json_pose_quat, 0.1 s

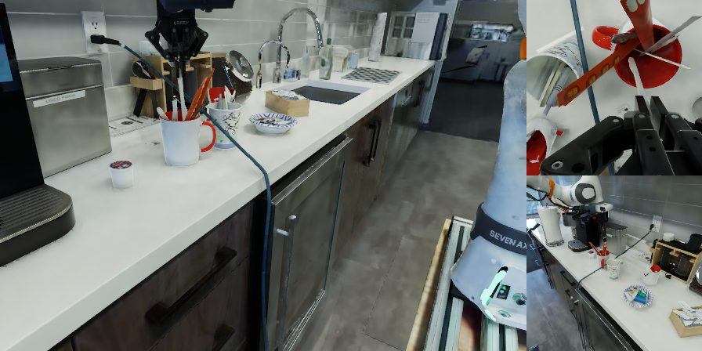R 678 51 208, 13 -14 -98, 43 90 -7, 11. Camera 95 642 331, 47 -78 -41, -85 -53 5
{"arm": {"position": [0.678, 0.051, 0.208], "rotation": [0.078, 0.214, 0.972, -0.056], "gripper": 0.011}}

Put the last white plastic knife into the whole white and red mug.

{"arm": {"position": [0.692, 0.050, 0.171], "rotation": [0.061, 0.214, 0.974, -0.047], "gripper": 0.000}}
